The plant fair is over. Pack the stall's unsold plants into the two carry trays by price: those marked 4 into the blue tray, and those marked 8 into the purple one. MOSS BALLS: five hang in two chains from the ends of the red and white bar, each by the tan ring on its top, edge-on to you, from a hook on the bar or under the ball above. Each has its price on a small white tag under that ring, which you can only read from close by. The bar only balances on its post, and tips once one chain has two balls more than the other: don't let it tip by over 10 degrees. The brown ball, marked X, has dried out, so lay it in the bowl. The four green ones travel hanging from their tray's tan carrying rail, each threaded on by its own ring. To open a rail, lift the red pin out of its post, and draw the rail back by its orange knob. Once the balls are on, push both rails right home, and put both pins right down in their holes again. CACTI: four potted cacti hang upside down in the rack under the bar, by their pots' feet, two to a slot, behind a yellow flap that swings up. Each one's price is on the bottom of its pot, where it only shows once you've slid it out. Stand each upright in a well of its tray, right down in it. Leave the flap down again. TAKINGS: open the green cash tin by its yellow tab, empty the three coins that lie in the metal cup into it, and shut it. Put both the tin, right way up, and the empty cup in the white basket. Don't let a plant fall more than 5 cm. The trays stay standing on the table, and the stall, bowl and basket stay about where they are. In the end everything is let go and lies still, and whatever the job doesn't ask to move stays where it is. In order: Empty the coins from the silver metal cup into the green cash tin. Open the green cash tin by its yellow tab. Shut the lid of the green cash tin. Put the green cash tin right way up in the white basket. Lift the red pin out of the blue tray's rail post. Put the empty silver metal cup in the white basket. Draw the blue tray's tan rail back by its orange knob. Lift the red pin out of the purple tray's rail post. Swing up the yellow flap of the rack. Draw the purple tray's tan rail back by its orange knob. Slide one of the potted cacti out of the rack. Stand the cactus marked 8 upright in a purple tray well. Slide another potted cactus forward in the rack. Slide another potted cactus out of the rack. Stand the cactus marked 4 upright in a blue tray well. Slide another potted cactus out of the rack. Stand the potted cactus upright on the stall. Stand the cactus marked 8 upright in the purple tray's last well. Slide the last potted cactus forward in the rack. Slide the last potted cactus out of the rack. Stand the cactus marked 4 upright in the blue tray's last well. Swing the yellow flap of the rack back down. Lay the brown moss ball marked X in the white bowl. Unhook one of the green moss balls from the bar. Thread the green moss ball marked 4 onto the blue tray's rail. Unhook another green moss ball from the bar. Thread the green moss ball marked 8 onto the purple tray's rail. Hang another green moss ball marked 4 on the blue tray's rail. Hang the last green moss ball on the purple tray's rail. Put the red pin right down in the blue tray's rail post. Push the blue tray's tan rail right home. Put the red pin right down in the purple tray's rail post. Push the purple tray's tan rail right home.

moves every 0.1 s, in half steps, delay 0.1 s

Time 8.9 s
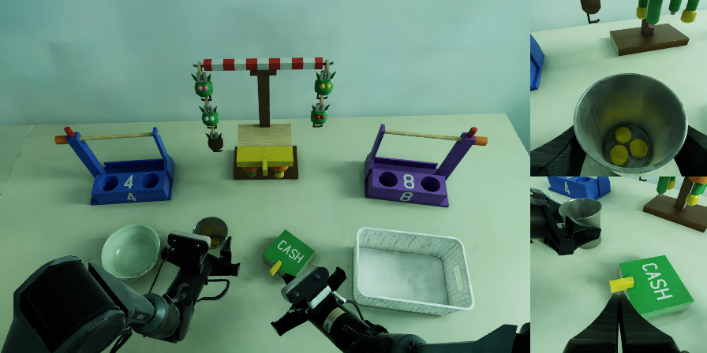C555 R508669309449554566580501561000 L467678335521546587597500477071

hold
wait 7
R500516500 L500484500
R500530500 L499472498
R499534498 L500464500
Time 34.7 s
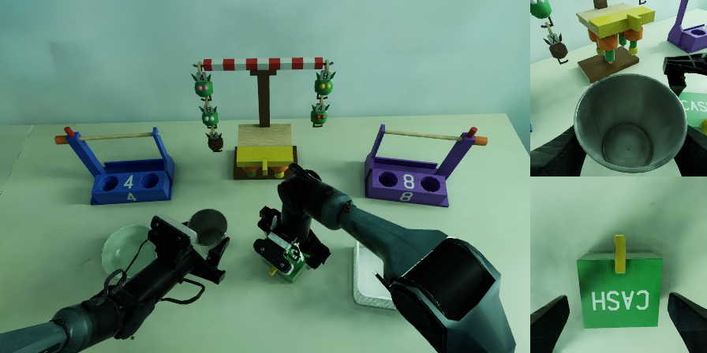C555 R509676326496600496425499566099 L469656329547545576585502447071

R497536499
R496536497
R498536496
R498530496
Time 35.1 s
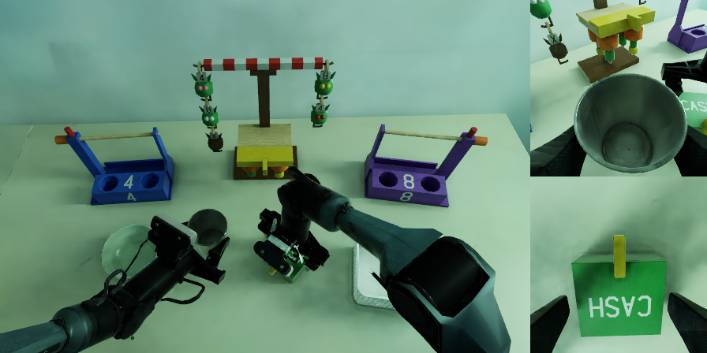C555 R509679326496600496425499566099 L469656329547545576585502447071

R498524496
R496520497
R496518497
R498514496
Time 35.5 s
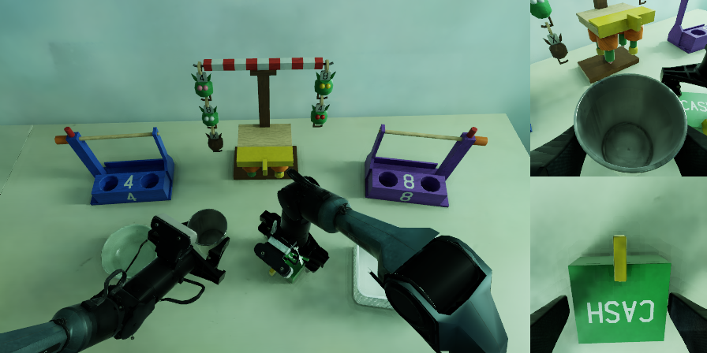C555 R509681326496600496425499566099 L469656329547545576585502447071

R499508498498500501469
R500502500500500500469
R500500500500500500483
R499500498500500500485
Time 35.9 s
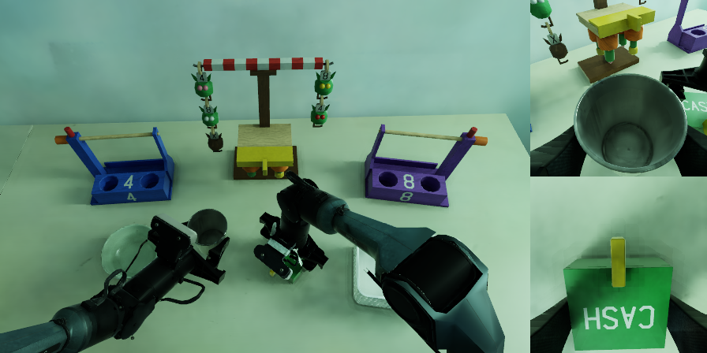C555 R509683326496600496425500566084 L469656329547545576585502447071

R499500498498500501484
R500500500498500501484
R500500500
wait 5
R505472497500508500490
